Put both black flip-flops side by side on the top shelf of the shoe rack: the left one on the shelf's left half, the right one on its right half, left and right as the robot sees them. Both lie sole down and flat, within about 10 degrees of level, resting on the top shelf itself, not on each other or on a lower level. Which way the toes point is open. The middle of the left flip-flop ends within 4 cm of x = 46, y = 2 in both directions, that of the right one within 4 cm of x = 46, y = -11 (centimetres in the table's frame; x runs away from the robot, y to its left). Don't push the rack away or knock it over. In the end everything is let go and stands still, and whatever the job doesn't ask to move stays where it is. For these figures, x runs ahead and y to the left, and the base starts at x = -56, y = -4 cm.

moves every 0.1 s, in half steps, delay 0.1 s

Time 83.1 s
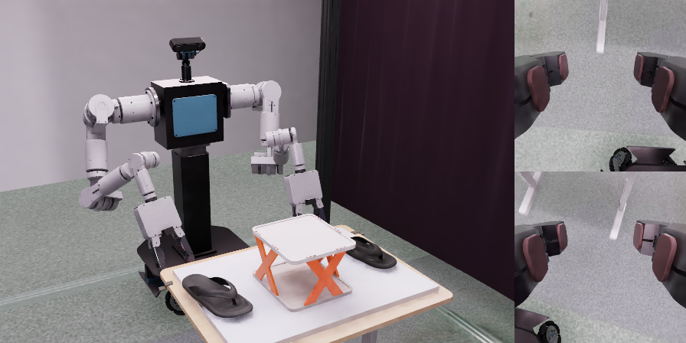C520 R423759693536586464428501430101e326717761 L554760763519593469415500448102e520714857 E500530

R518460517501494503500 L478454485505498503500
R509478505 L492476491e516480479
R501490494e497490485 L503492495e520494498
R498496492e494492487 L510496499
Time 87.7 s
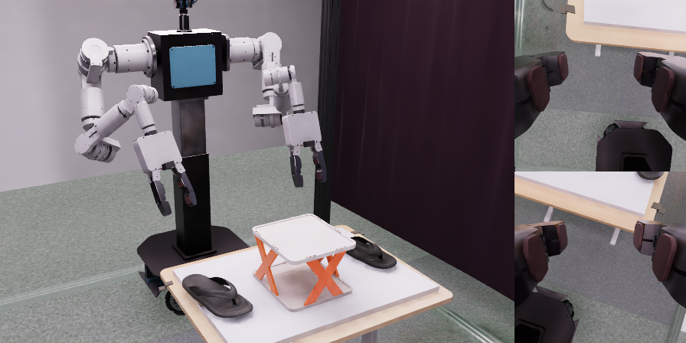C520 R426698696536587465430501428101e329657755 L551698761518594471415500447102e523652850 E500530

R500466500e503464499 L500466500e500464500
R500466500e502464501 L500466500e500464500
R500466500e503464499 L500464500e500464500
R500464500e501464498 L499464502e501464498
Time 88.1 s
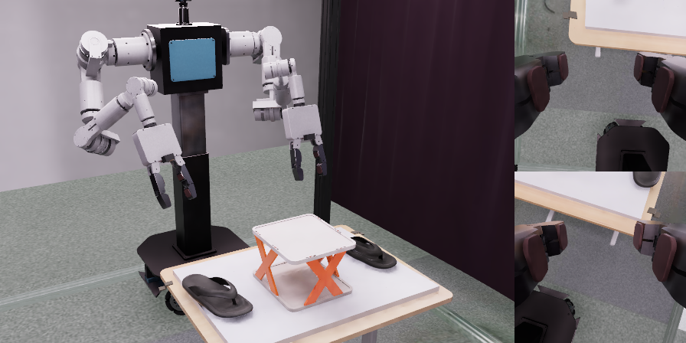C520 R426691696536587465430501428101e329650755 L551691761518594471415500447102e523645850 E500530

R500464500e501464498 L499466502e500464500
R500466500e502464501 L500466500e498464499
R500466500e502466501 L500466500e499464497
R500466500e501464498 L500466500e501464498
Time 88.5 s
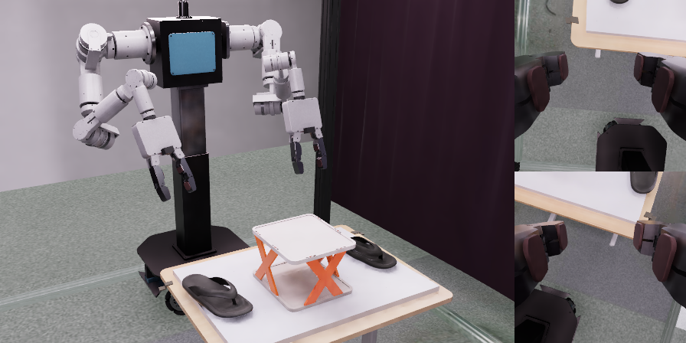C520 R426684696536587465430501428101e329644755 L551684761518594471415500448102e523638850 E500530

R500468500e501466498 L500468500e501466498
R500482500e500480500 L500480500e501480498
R501494498e500490504 L499494497e499490502
Re498492508 Le497492505
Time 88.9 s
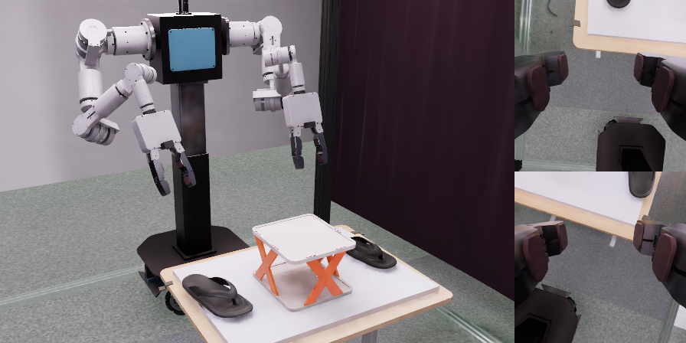C520 R426679696536587466430501428101e330639754 L551679761518594471415500448102e523634849 E500532

Re498492508 Le497492505
Re498492508 Le499492506
Re498492508
Re498492508
Re498492508
Re498492508
E500590
E500590
E500543
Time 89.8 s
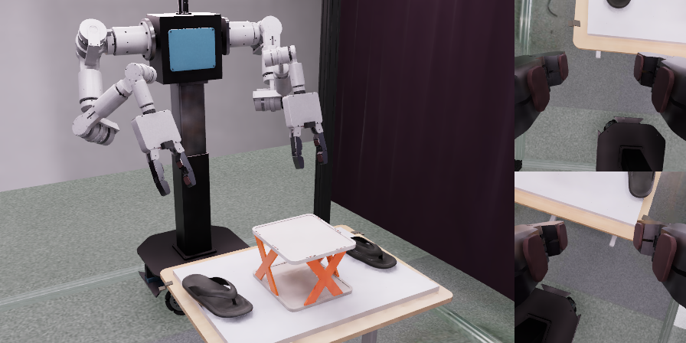C520 R426679696536587465430501428101e330639754 L551679761518594471415500448102e523634849 E500541

E500508
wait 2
B505500500
B510499500
B515499500
